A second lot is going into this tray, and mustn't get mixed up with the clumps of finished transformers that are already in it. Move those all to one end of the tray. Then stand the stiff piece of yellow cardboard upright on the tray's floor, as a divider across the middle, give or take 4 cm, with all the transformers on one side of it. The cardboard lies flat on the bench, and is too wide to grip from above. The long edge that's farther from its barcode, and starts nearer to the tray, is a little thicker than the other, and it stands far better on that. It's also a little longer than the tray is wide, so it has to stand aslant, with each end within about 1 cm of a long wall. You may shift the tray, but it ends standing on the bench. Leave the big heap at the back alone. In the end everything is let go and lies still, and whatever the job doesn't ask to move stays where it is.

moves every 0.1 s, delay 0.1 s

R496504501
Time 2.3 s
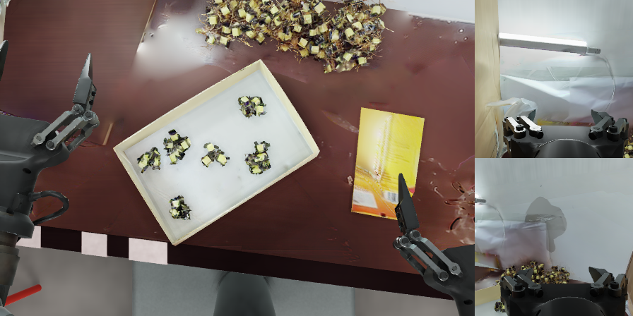C587 R555624254485529595599503515090e592561105 L451621286515526596599500485089e428600127

R491508502
R480519506498499499500
R471526509497498499500
R462532515496496499500e475544511
R458537519495495499500e471549516
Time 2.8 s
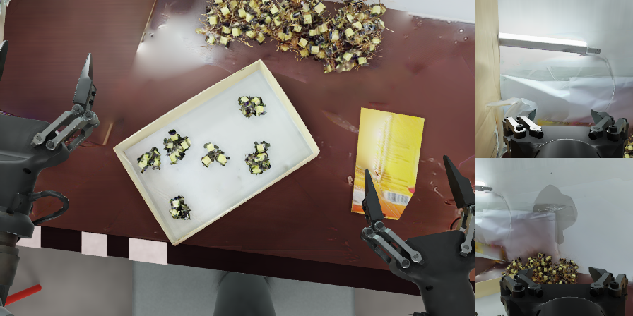C587 R546633256483533593598502518090e589571108 L451621286515526596599500485089e428600127

R459536527494494499460
R460534531493492498460
R466528536492490497460
R471525538491490496470e486548543
R479516536494491496482e486540540
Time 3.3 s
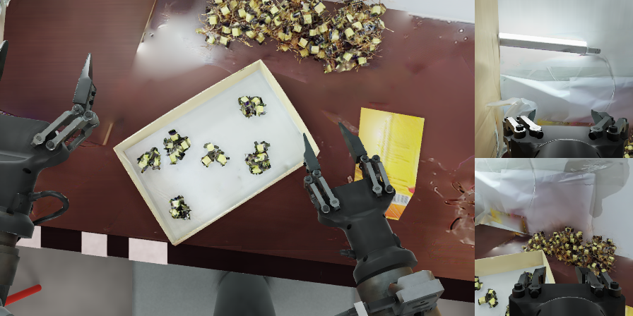C587 R527652268472548583595501532044e581593120 L451621286515526596599500485089e428600127

R490505523498496499491
R499499510
hold
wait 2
R499505501499498500500
R498509501499496500500
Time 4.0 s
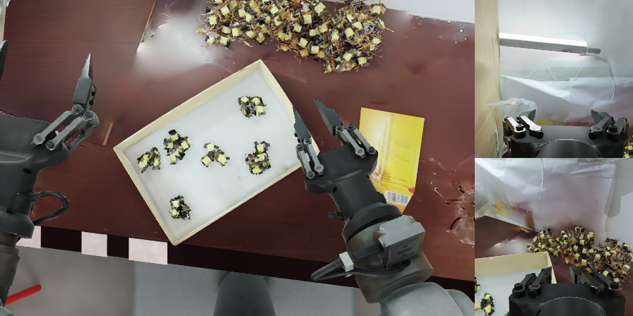C587 R523655275468552579593500538031e579602130 L451621286515526596599500485089e428600127

R497518502499493499500
R496524502499490499500e506506512
R497527502499490498500e502507512
R500527502499492498500
R499520502500494499500
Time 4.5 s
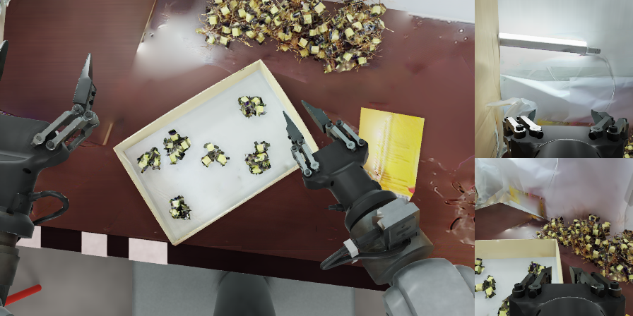C587 R520665275457554573586501550031e581604134 L451621286515526596599500485089e428600127

R501515501500496499500
R500507500500498500470e492503500
R500502500500499500470e489502498
R501500501500500500480
hold
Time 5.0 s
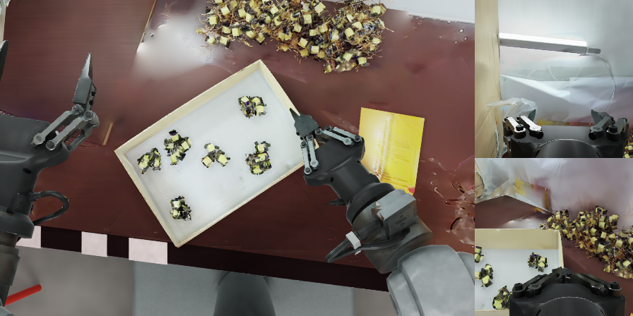C587 R520670276454554570584500555002e581606136 L451621286515526596599500485089e428600127

hold
hold
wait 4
R503499498499500502499
R506499497498499503499
R512498493496499506499
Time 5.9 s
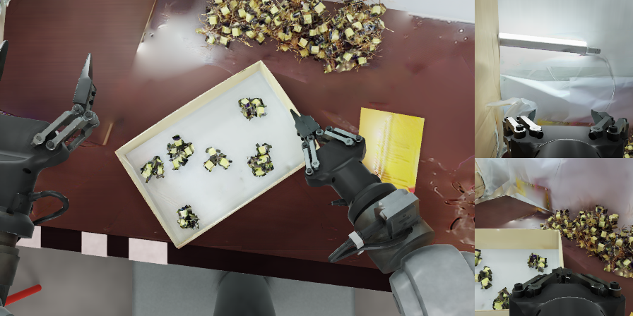C587 R520670275453554569583502555002e581606136 L451621286515526596599500485089e428600127

R517496490494500509499e502495493
R520497490493503510499e498494490
R519497492494506510499
R516498492494507511499
R515500491494508511499
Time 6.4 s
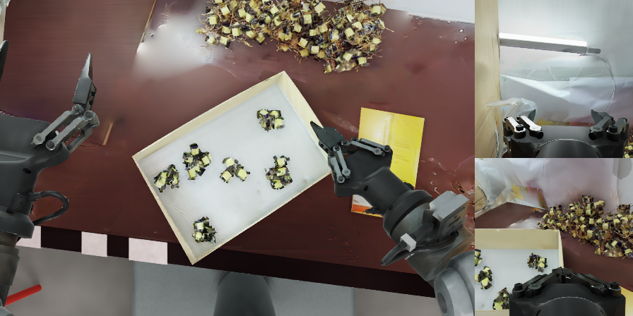C587 R528669270446553565583521551002e582603133 L451621286515526596599500485089e428600127

R514500492495509511499
R512500491495510511499e499492488
R512500492495511511499e501491488
R512501491495510510499
R511501492496510509499
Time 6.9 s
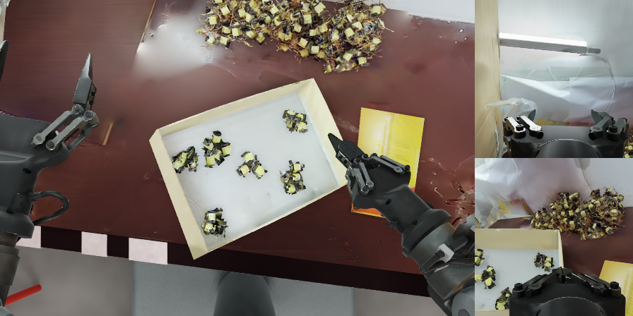C587 R535670266447550569584542534002e580600127 L451621286515526596599500485089e428600127

R510501493497510509499
R506500495498508507499e507491493
R504499497499506505499e515491496
R500500497
hold
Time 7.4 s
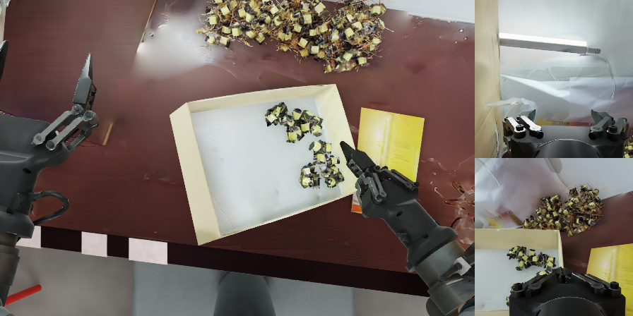C587 R539670264451547574582553521002e580597123 L451621286515526596599500485089e428600127

R500498501
R500498501
R500498501
R499498501
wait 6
R499499500501500498499
R498499500502500495499
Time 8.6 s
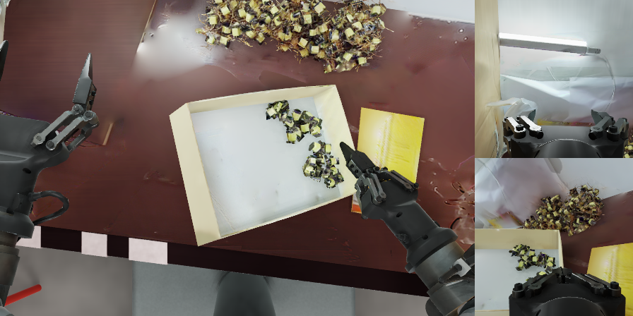C587 R538670264451547574582553521002e580596123 L451621286515526596599500485089e428600127

R495498500503499490499
R493497500504499486499e507495497
R490496501505499484499e506495497
R488497499504499483499
R488497500505499483499
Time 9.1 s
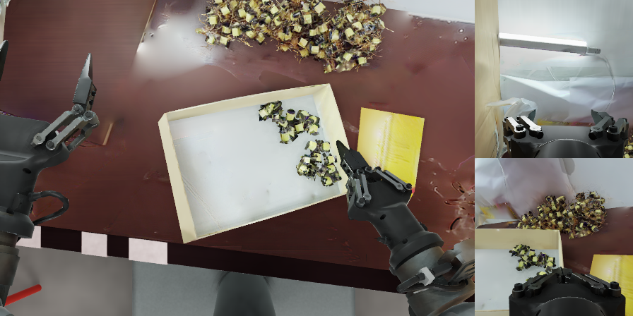C587 R537670264462552577592531524002e581595122 L451621286515526596599500485089e428600127

R487497501505499484499
R489500501504499486499
R489500501504499487499
R493501501503500491499
R494502501502500494499
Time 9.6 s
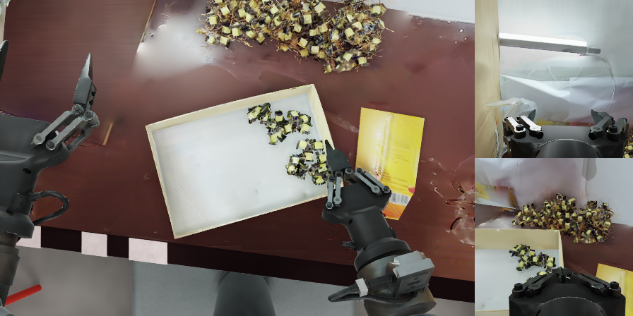C587 R532669264475554580596504527002e578595121 L451621286515526596599500485089e428600127

R498502501501500497529
R499501500500500499529e493501498
R501502500500500500523e494500498
R502502500500501499506
R502502499
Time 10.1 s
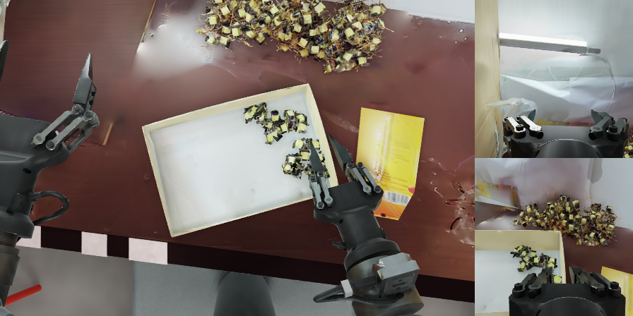C587 R531669265477554581596501527029e575596121 L451621286515526596599500485089e428600127

hold
hold
hold
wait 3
R505488498498503505500
R508475496496506510500
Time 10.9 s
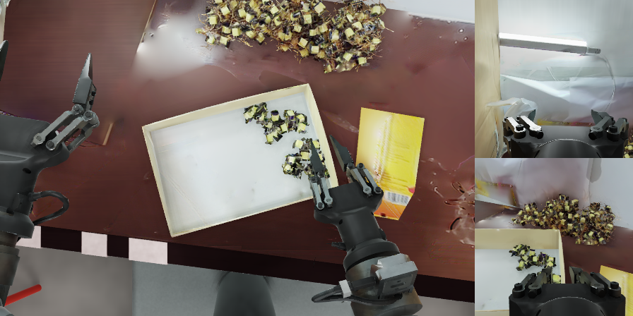C587 R532669264478555581597501526029e575595120 L451621286515526596599500485089e428600127

R513464496497509515500
R516464496497510518500
R520469496496512519500e504484487
R522472498495513521500e508486490
R521478500494513522500
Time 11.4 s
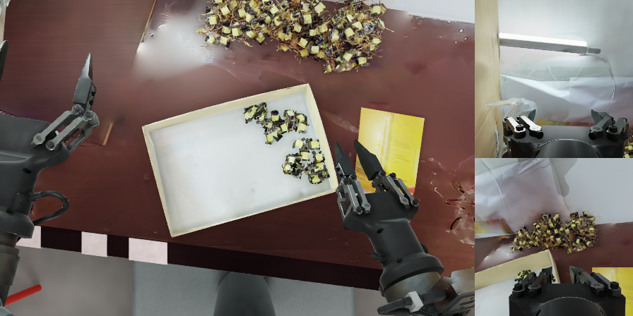C587 R538655262475554581594533507029e573589114 L451621286515526596599500485089e428600127

R521480503494514523500
R520485507492515524500e496502501
R520489509491516523500e501507506
R512493508495508512500e510505506 Le500500500
R510496510494509511500
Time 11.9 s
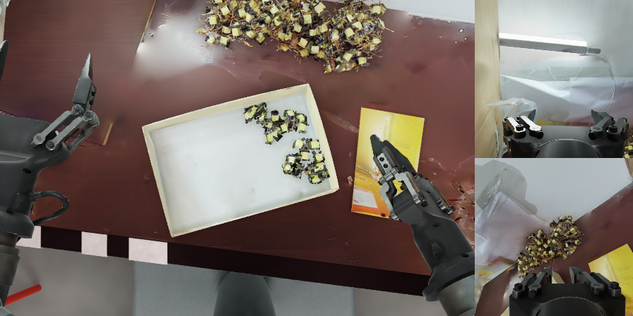C587 R547648263473555579572566479029e571589113 L451621286515526596599500485089e428600127

R506499507495506508500e507507508 Le500500500
R509495513495510512500e504512512
R506499507495506508500e512506509 Le500500500
R508501513493509509500
R505502509494506507500e509511513 Le500500500
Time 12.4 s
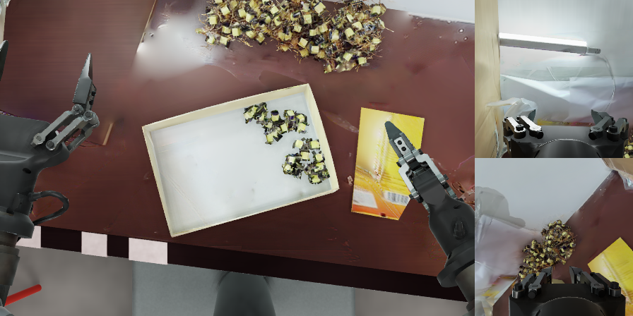C587 R550649266473559576555574462029e573593117 L451621286515526596599500485089e428600127

R506500515493509510500e507517521
R505503508493506506500
R503498508499503502500
R501498503
hold
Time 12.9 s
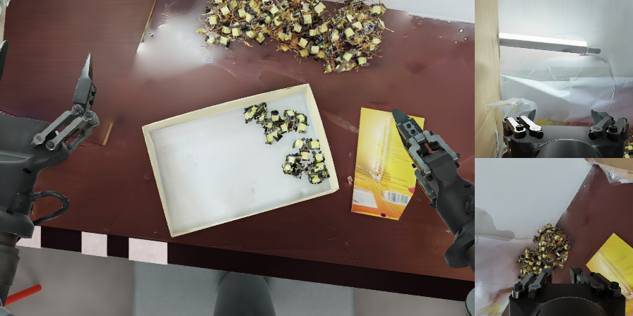C587 R552650270475563574543575451029e574598123 L451621286515526596599500485089e428600127

hold
hold
R501502501498502501500
R502505501496504501500
R503507505494506501500e516506512
R503509506493508502500e522508517
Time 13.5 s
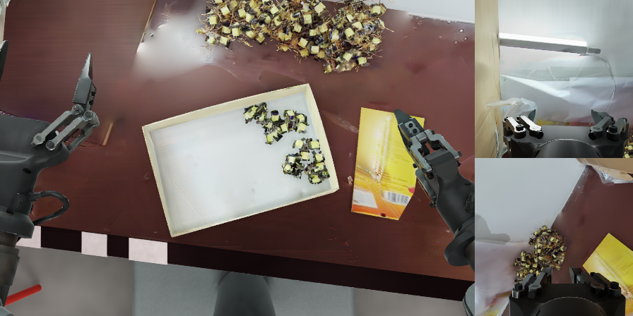C587 R554652270478566572539574445029e573600124 L451621286515526596599500485089e428600127

R500505504496503500500
R498501502
hold
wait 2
R501502503498500500500
R502505504496501500500
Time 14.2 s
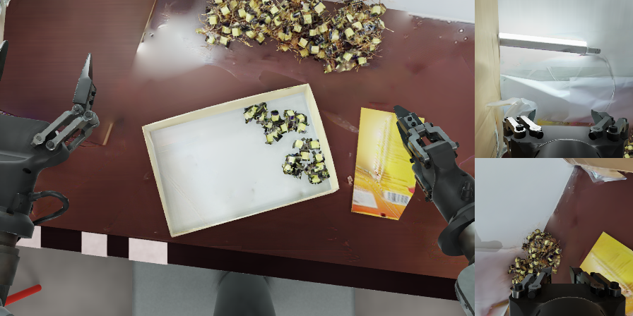C587 R554654271480570569536571439029e578602129 L451621286515526596599500485089e428600127

R503506508495503501500e518508520
R502508509493505502500e519510525
R503510511491506502500
R503510514490508503500
R502510516490511503500
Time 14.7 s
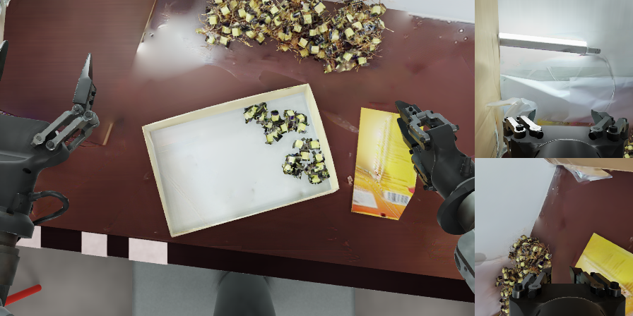C587 R556659274484578560528562427029e582607139 L451621286515526596599500485089e428600127

R501510516491513504500e497517537
R499511515491514505500e500514536
R503513513490513503500
R501512514491514503500
R499511514492515504500
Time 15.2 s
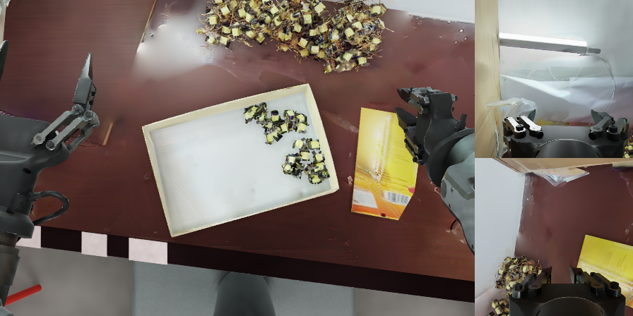C587 R559666279493588547505548412029e578615156 L451621286515526596599500485089e428600127

R497510511493514505500e500506528
R497509510494513504500e507503526
R501508507495510501500
R500506506496509501500
R498503504498505502500e503500509
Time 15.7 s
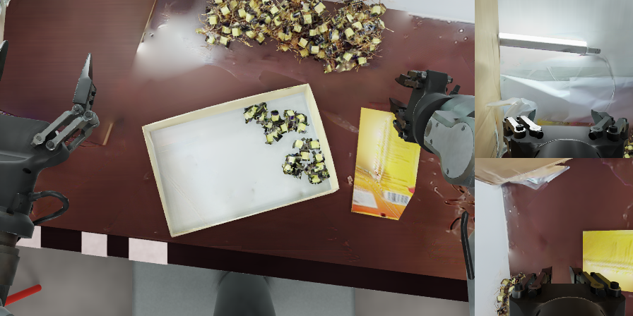C587 R559671283498592538481537409029e576618168 L451621286515526596599500485089e428600127

R497500502e507499503
hold
hold
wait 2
R500505501
R500510500
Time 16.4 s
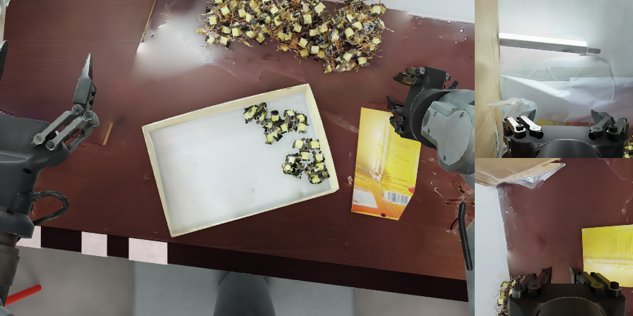C587 R558672284498593537478536409029e577618169 L451621286515526596599500485089e428600127

R500513498
R499513497e507498497
R499509494e509497494
R501504489
R500502478500501500500
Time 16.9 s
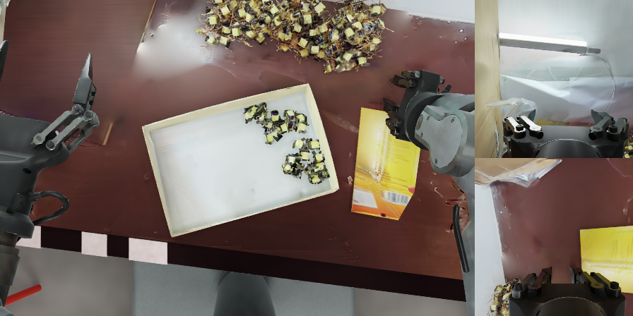C587 R558676283498593538478536409029e578617167 L451621286515526596599500485089e428600127

R499502469500503501500
R498502459499503502500
R497502453499502502500
R496503451
R497503468
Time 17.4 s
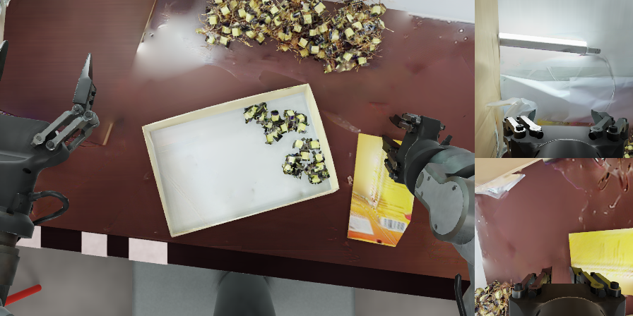C587 R558676267498592538475537410029e578614152 L451621286515526596599500485089e428600127

R498502486
R500502496
R500502497
R500502498
R500502498
R500502498
R500502498
R500502498
R500501498
R500501499
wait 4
R499501496499495500500
R498502494499490500500
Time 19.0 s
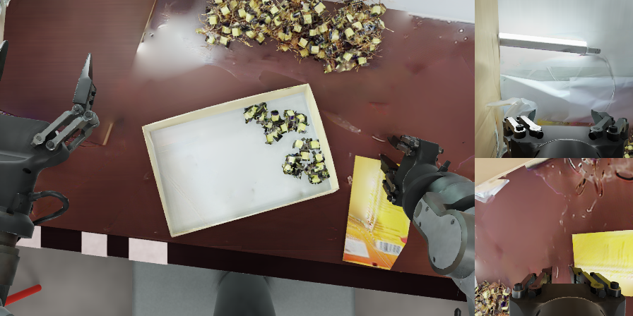C587 R557676262497592538475536410029e578611145 L451621286515526596599500485089e428600127

R499502487499493501500
R500502480
R500502471499501502500e508483473
R498502465499502503500e507479468
R500502464498503502500
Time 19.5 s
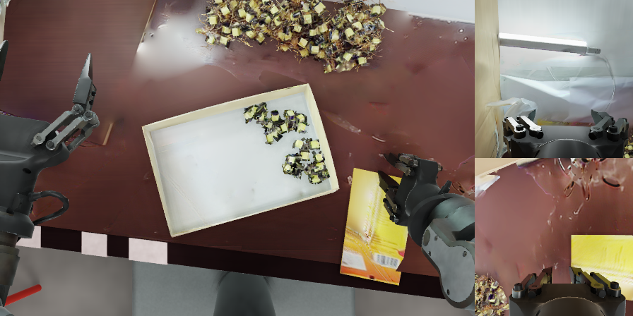C587 R556676254492592538480536409028e581607138 L451621286515526596599500485089e428600127

R499502465498504502500
R499501474499504502500
R499501480499504502500
R499501489e504493493
R499501495e507497499
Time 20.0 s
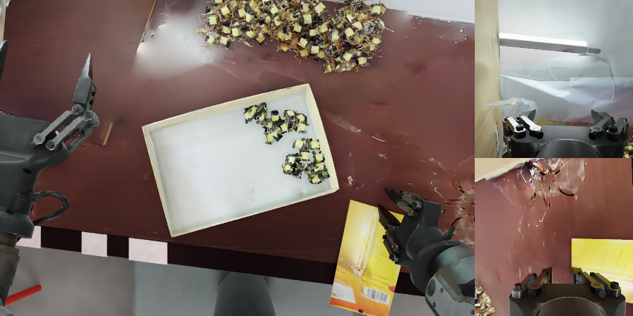C587 R556676242491592537473534410028e581599126 L451621286515526596599500485089e428600127

R499501498
hold
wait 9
R499496499
R499491500
R498486496502499500500
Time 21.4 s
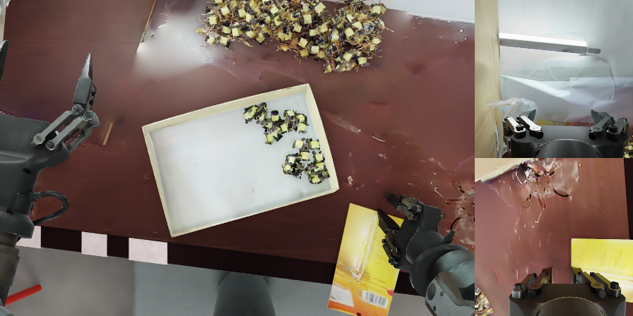C587 R555676241491593536472532410028e582597125 L451621286515526596599500485089e428600127

R496482495506499499500
R493483484508499499500
R490485477509499499500
R488488467511498499500e500441455
R487489462512498498500e503431457
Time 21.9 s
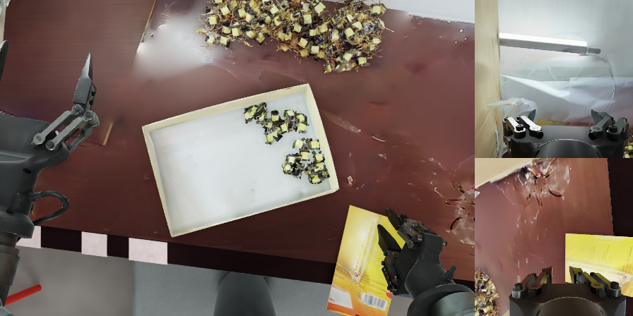C587 R553669235493588548474545414029e580584113 L451621286515526596599500485089e428600127

R486493453513497497500
R486494452514496497500
R488500447514496496500
R490501450516495495500
R492505451518494495500
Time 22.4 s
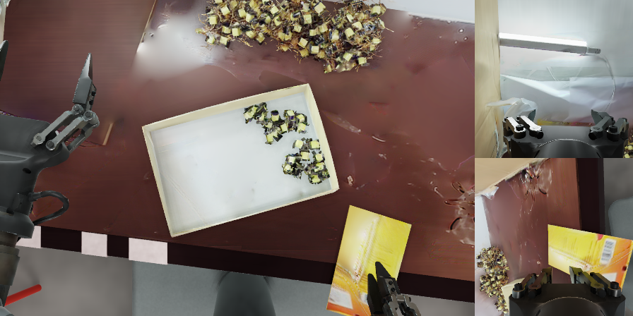C587 R548664216494570571484570430029e579553097 L451621286515526596599500485089e428600127

R494507454519493494500
R498511459520492495500
R499513466521491496500
R504516477521490496500
R506518485522489497500e495550512
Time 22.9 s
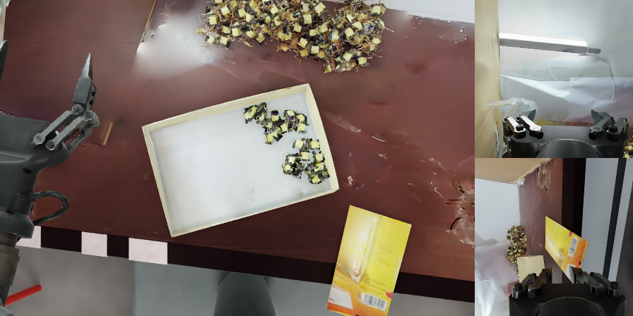C587 R546667196488540591498591459029e577553097 L451621286515526596599500485089e428600127

R508519495522489499500e495557518
R512522500520490501500
R510519506517490502500
R509518509513491501500e499549529
R504509509508495501500e494528516
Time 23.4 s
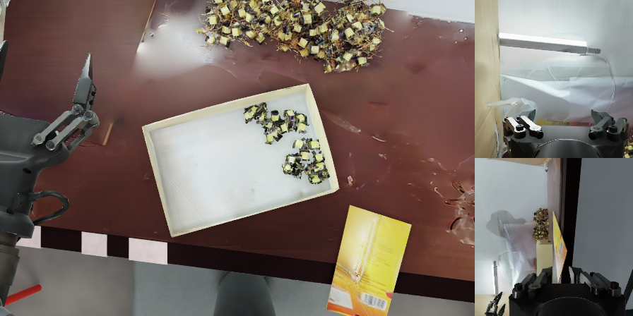C587 R550676192470509595502600491029e578577106 L451621286515526596599500485089e428600127

R504503508503500500500
R499498505
R499497504
R499496504
R499496504
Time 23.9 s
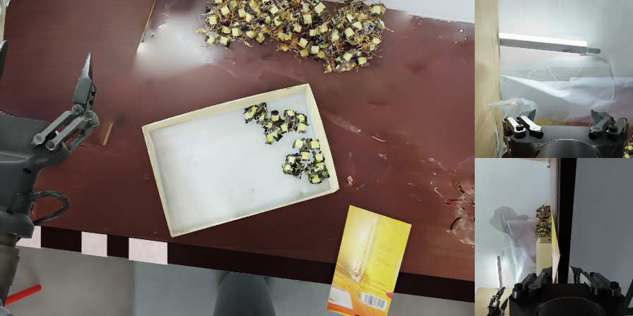C587 R551678193468506595502600495029e576583110 L451621286515526596599500485089e428600127

R500498503
hold
hold
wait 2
R500499506501500500500
R500499513502500501500
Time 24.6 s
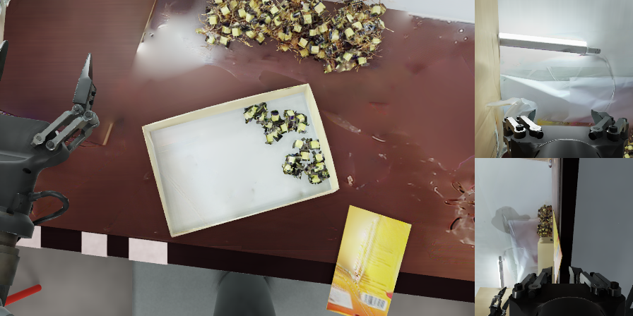C587 R551677194468505595502600496029e576583110 L451621286515526596599500485089e428600127

R501498523503499501500
R501499529503499501500
R502499525e493509505
R501499518e491507503
R502499509501501500471
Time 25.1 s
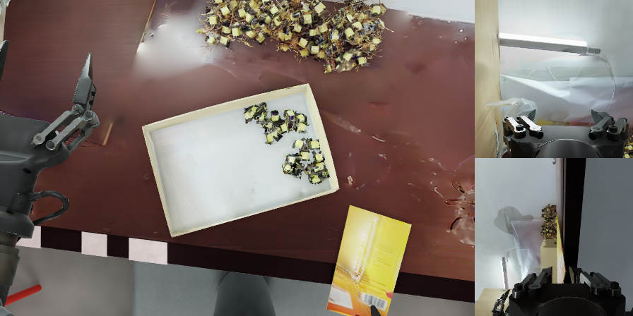C587 R551677204467501594500600499029e576586113 L451621286515526596599500485089e428600127

R500499503501500500471
R500501500500500500481
hold
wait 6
R500495500
R499490500
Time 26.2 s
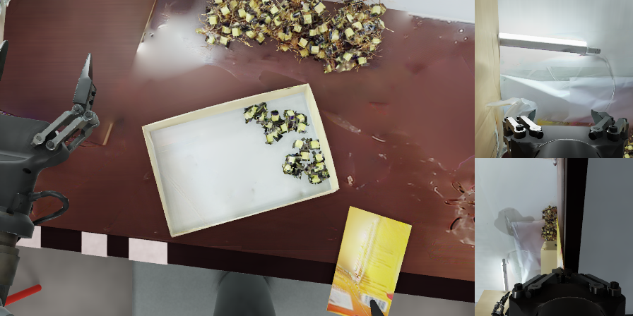C587 R551676205467500594500600500002e575586112 L451621286515526596599500485089e428600127

R497480501501498495498
R494473501502497491498
R490465503505496486498
R487463504507495482498
R483462510509494478499
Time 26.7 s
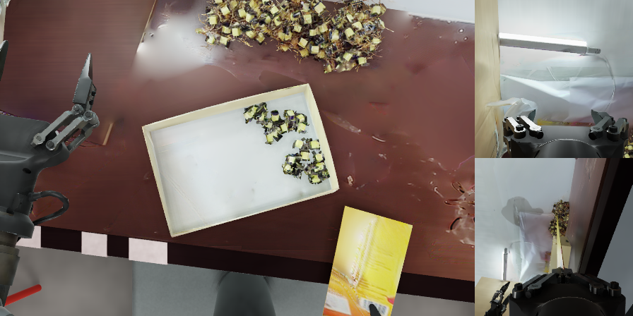C587 R547666206463502593516599504002e576577106 L451621286515526596599500485089e428600127

R480463514509493475498
R476464520510492473498e511474491
R473465523511491472498e514477494
R469468527511489471498
R468471529510488470498
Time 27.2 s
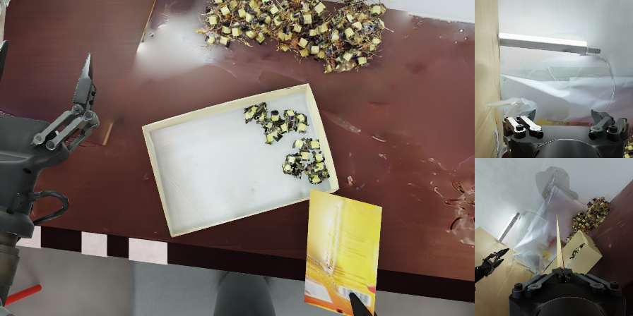C587 R536651215452508588558578524002e580566102 L451621286515526596599500485089e428600127

R469473533510487470498
R470476535509486470499
R471481537508485471499e515508508
R472483538508484473499e518517513
R472486536507483475499
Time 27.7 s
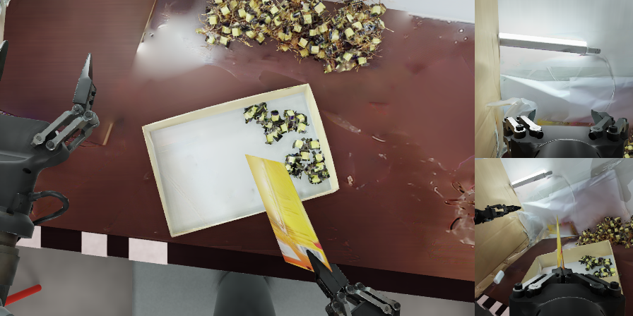C587 R521644230441528576580534550002e583566103 L451621286515526596599500485089e428600127

R474489536506485476499
R478493533504486480499
R480495530502487483499
R485501524501490487499e499538526
R486501520501493491499e491533521
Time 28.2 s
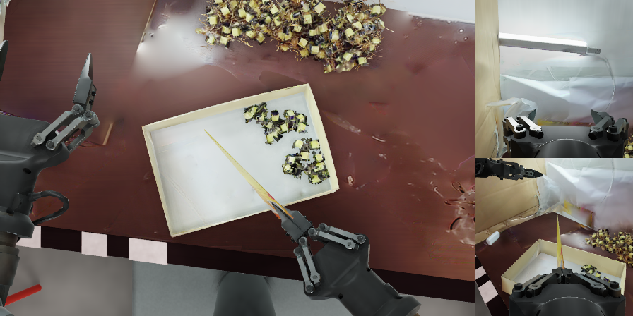C587 R511645244439550561572502570002e589581114 L451621286515526596599500485089e428600127

R493501513501497496499
R496496507
R499499501
hold
hold
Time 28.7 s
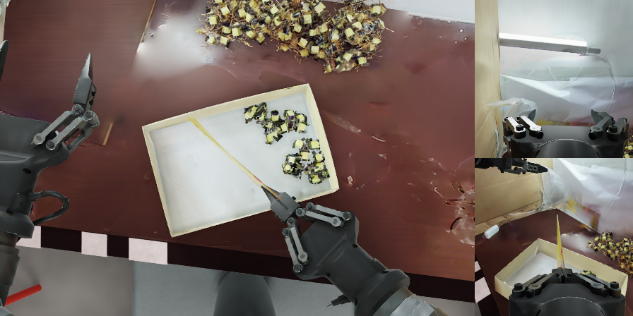C587 R508646248439553559569498573002e587588118 L451621286515526596599500485089e428600127

hold
R499506500
R500514501
R501525500499503499499
R502530501499505499499e477505494
R501527499499506500499e474503491
R502522499499507501499
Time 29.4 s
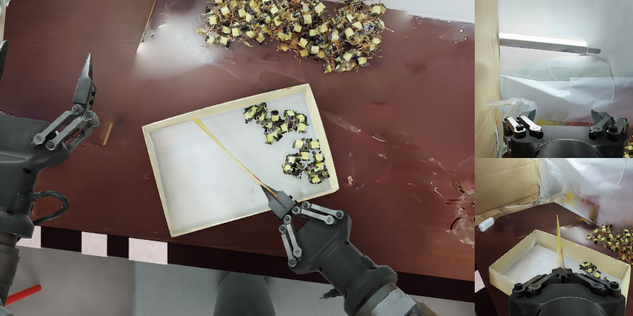C587 R509655249442553561571497570002e584590118 L451621286515526596599500485089e428600127

R502515499499506501499
R500512498499504500499
R500507499
R499504499
R500504498
